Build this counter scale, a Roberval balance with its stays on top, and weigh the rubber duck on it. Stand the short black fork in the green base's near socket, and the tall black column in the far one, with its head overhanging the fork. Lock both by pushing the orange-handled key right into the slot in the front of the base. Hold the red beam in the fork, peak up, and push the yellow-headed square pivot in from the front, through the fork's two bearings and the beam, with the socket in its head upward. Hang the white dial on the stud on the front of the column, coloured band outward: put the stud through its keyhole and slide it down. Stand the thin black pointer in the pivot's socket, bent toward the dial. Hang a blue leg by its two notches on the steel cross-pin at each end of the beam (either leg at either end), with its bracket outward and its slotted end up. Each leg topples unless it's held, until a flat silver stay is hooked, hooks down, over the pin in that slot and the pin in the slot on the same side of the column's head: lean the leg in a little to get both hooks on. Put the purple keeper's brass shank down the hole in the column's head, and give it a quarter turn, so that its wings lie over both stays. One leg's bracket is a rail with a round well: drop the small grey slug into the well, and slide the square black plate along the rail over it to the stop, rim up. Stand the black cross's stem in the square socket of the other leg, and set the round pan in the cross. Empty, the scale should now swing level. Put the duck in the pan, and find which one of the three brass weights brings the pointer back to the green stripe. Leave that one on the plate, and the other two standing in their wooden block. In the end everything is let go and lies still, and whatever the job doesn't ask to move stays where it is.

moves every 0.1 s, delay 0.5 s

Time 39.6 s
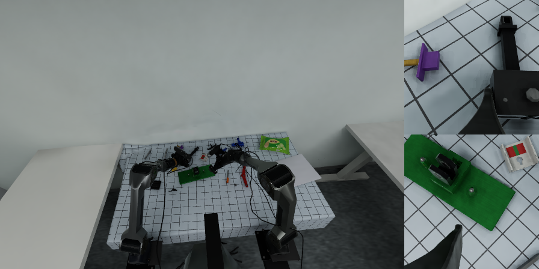C549 R515712376465588533570501571100 L466737406548562563579501439056

hold
hold
hold
hold
hold
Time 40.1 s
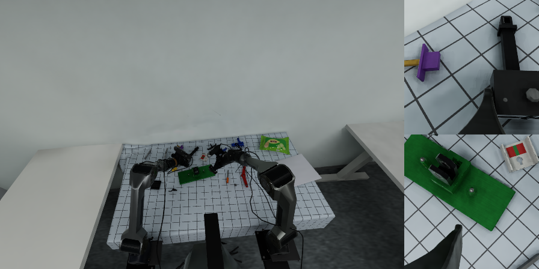C549 R515712376465588533570501571100 L466737406547562563579501439056

hold
R500500501496504502500 L501490498501501501490
R500500501493507504500 L502480498502502503490
R500501501489511507500 L503474496504504507490
R502501502487514508500 L504469496507505509490
R503501503486517509500 L509465495510508511490
R503501503485518510500 L512461495512511513490
R503502503484518511500 L513460495513512515490
R503502502484518512500 L512461494513512516490
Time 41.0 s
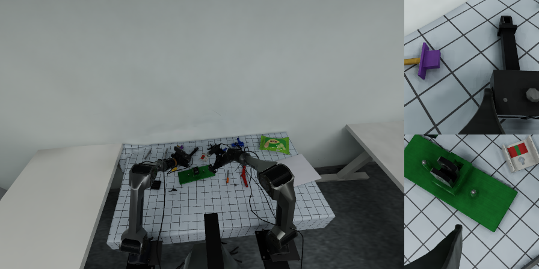C549 R514712376464588530573507568100 L465736404545565562578505438056

R503501502484518512500 L511464493513513517490
R502501503484518512500 L511466493513513517490
R502500503484518512500 L510467494512513517490
R502500503484517513500 L510467494512512517490
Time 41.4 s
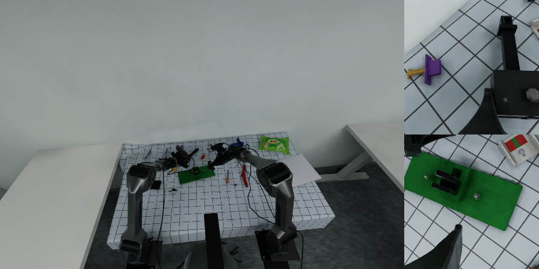C549 R514713377460589523583524551100 L467729401540568562569522431056

R502500502484517513500 L510468494512512516490
R502500503484517513500 L510468493512513517490
R502500503484517513500 L509470493511513517490
R502500503485517514500 L509470494510512517490
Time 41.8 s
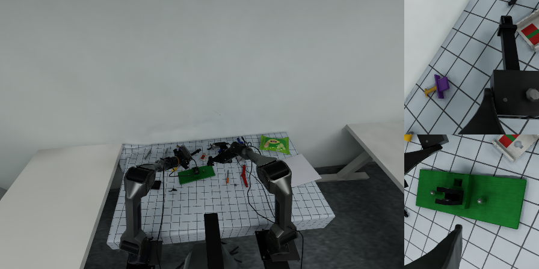C549 R514713379453587516587543526100 L469721397534570563548545425056

R501499503485517514500 L509471494510512517490
R501499503485516514500 L509472494510513518490
R502501502484516515500 L508473493509514518490
R502501502484516515500 L508474493509514518490
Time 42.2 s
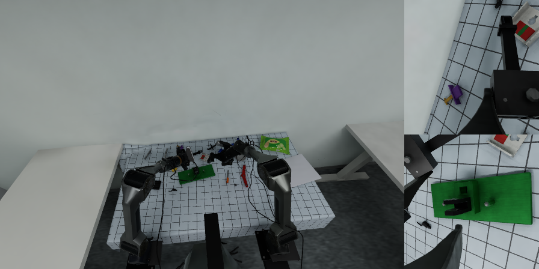C549 R514714380444582511583556501100 L471716394528571564525559423056

R502500502485516515500 L507475493508513518490
R502501500485516516500 L507475493508512517490
R501502500485516516500 L507476493507512517490
R501502500485516517500 L508475494507513518490
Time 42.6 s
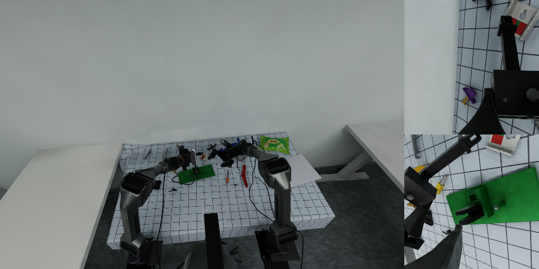C549 R514714381436576510574565480100 L473711391522572566503567426056

R501501499489510512500 L508476494507514519490
R502500498493505507500 L508475495507513518490
R501499497496502503500 L509474496507513517490
R502499496497501502500 L509474496507513517490
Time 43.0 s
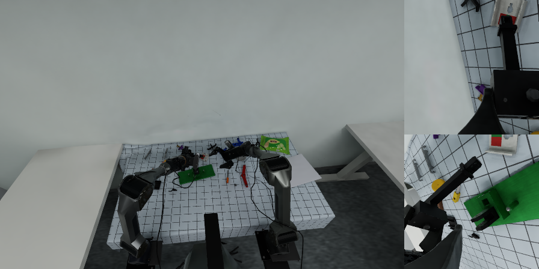C549 R514714383425566512555570455100 L474708387515574566472567431056

R502500497 L509475496506513517490
R502500497 L509476496505513518490
R501500497 L509478496504513518490
R501500498 L509479495504513518490
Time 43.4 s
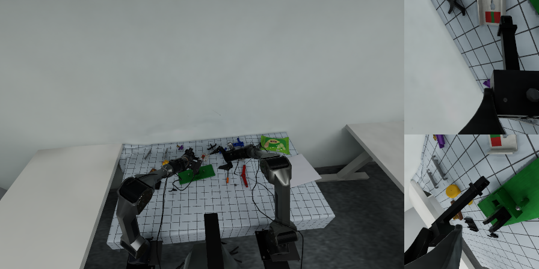C549 R514714383422562513547571447100 L475706384508575566449560438056

L509481495503513518490
L509482495503514518490
L509484496502513518490
L509487496501513518490
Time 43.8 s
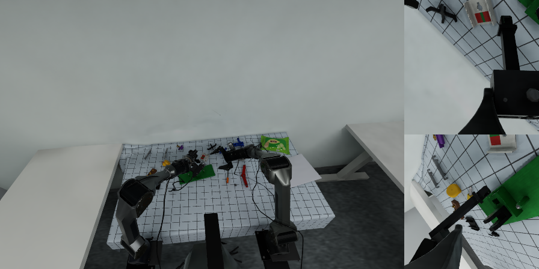C549 R514714383422561512546570446100 L477703381502575566428547449056

L510490496501511517490
L508493497500510516490
L507496498500508513490
L506497499500507510490
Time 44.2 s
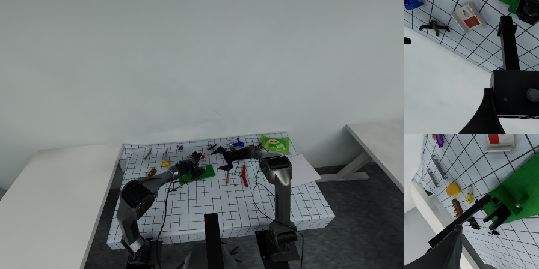C549 R515714382421561512546570445100 L479701378495575566411527463056

L506498500500504507490
L506499501500502504490
L505500502500501503490
L505499502
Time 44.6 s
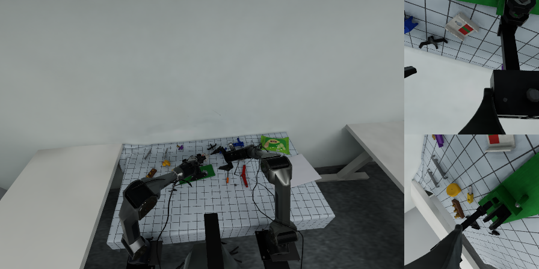C549 R515714382421561512546570445100 L481701376490575565405512472056

L504496502
L503493502
L503492502
L504492502
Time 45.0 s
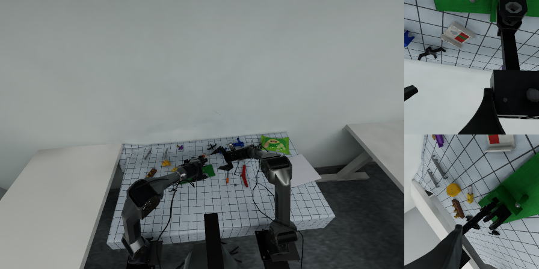C549 R515714382421561512546570445100 L482704375488576564403505476056

L503492502
L503493502
L502495502
L500497501
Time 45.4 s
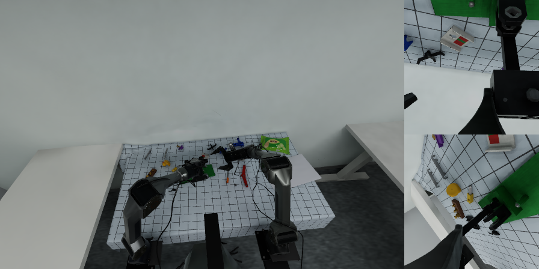C549 R515714382421561512546570445100 L482704375487576563403504476056

L500498501
hold
hold
L498500501
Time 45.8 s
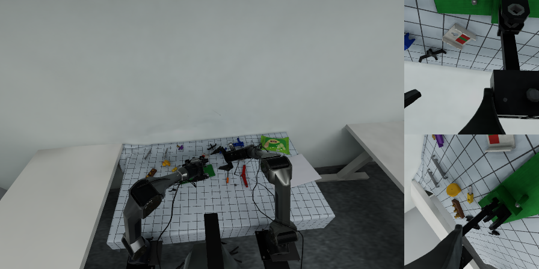C549 R515714382421561512546570445100 L483703376487576564403504476056

L497501501
L496502501500500501490
L496503501
L496503501
L496503501
L497503500
L497503500
L497504500
L498503500
L498502501
L499501501
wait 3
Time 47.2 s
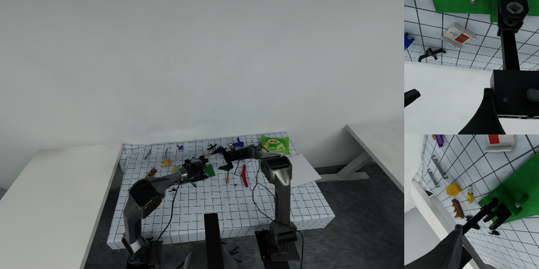C549 R515714382421561512546570445100 L482703375486575564403503476056

L501501500499499500490
L501502500
L502504501
L503504501498499500490
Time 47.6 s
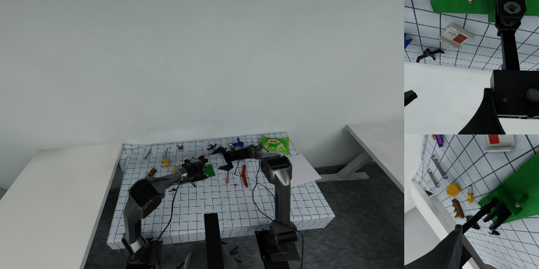C549 R515714382421561512546570445100 L481704376486575564403502476056

L504504502
L503504502
L502505502
L502506502
L503507502499500501490
L503508502
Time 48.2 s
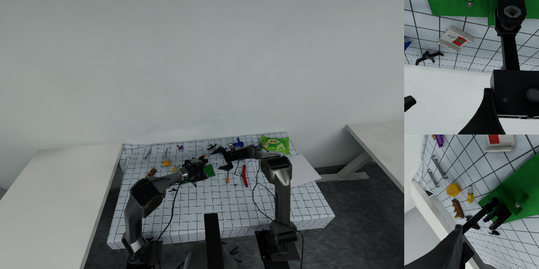C549 R515714382421561512546570445100 L482705376486576563403502476056

L502509501
L502508501
L502506500
L501507499
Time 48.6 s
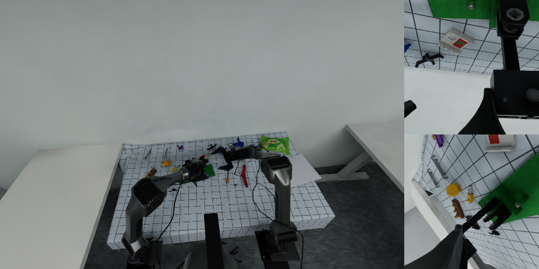C549 R515714382421561512546570445100 L482707376485577563403501476056

L500508498
L500507498
L500505498
L501504499
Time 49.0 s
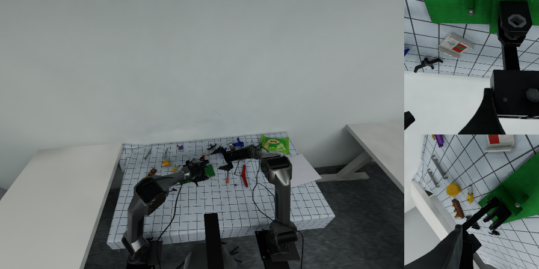C549 R515714382421561512546570445100 L482709377485577562403500475056

L500504499
L500504499
L500504499
L500503499
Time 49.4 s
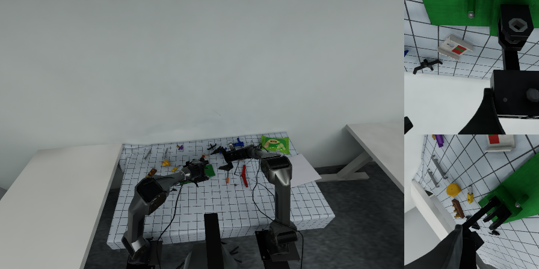C549 R515714382421561512546570445100 L482710377485577562403501475056

L500503499
L500503499
L500503499
L500503499
L500503499
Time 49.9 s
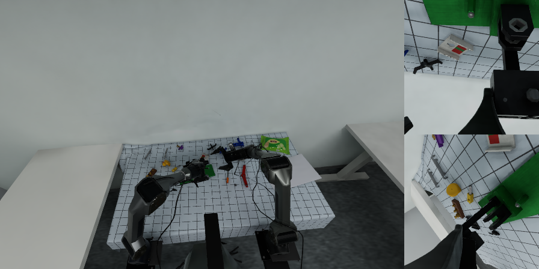C549 R515714382421561512546570445100 L482710377485577563403501475056

L500502499
L500502499
L500502499
L500502499
L500502499
L500500500
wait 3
L500500500500500500514
L500500500500500500513
L500500500500500500511
L501497500
L501495500
L501495501
L502488494
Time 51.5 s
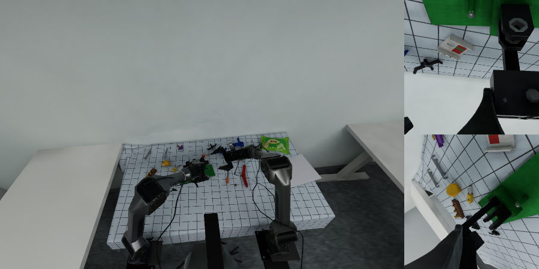C549 R515714382421561512546570445100 L482712376484577562403500475068

L504480487
L507476482
L506478479500501501500
L510488479501502502495
L516497481501504503495
